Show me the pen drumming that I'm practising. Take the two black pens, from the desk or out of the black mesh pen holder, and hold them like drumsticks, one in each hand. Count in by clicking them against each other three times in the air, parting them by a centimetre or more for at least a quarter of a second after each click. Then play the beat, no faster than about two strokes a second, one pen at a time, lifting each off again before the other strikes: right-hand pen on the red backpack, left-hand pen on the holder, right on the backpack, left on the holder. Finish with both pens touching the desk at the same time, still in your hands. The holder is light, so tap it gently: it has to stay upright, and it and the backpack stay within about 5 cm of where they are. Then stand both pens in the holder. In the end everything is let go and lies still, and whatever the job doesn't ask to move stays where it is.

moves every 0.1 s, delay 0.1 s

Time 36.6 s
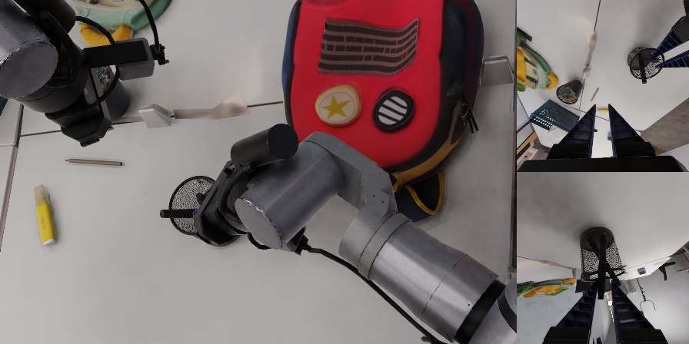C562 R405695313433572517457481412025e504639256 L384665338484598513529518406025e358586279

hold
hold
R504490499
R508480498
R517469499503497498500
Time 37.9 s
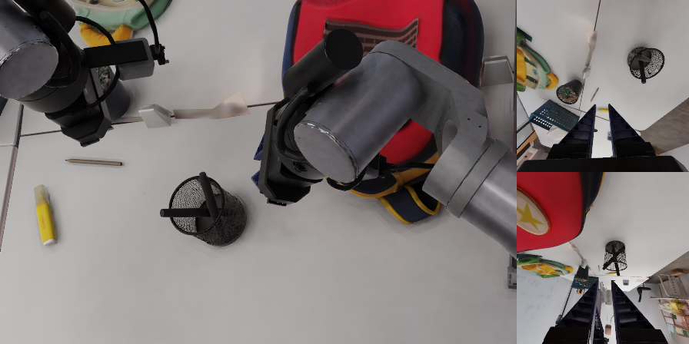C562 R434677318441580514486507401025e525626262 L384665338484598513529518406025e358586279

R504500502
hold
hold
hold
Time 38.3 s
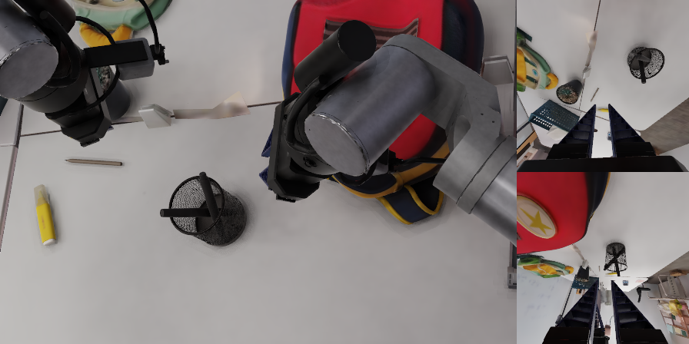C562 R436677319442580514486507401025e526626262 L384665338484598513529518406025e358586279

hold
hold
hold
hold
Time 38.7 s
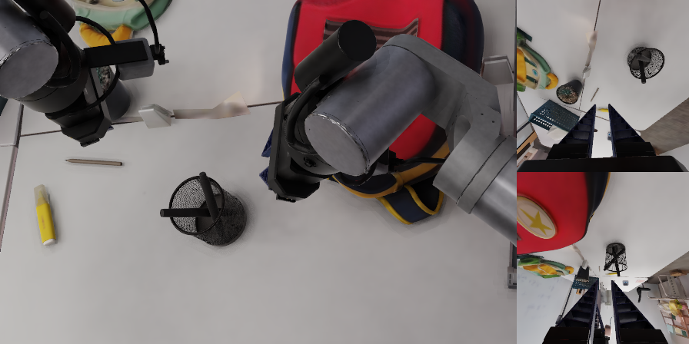C562 R436677319442580514486507401025e526626262 L384665338484598513529518406025e358586279

hold
hold
hold
hold
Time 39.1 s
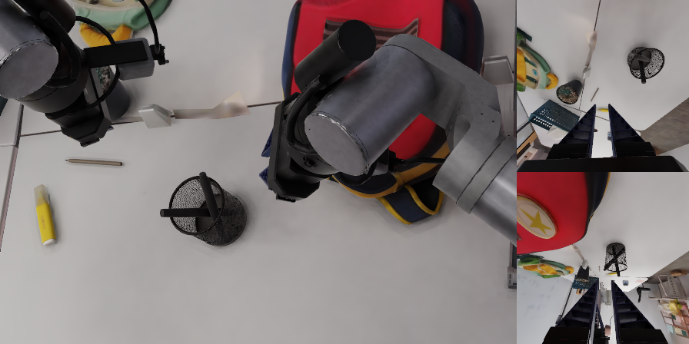C562 R436677319442580514486507401025e526626262 L384665338484598513529518406025e358586279

hold
hold
hold
hold
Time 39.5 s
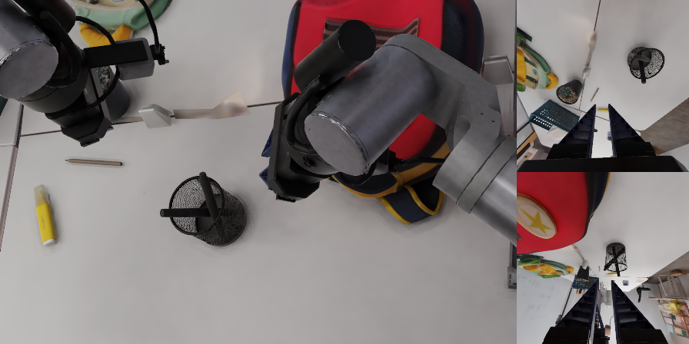C562 R436677319442580514486507401025e526626262 L384665338484598513529518406025e358586279

done
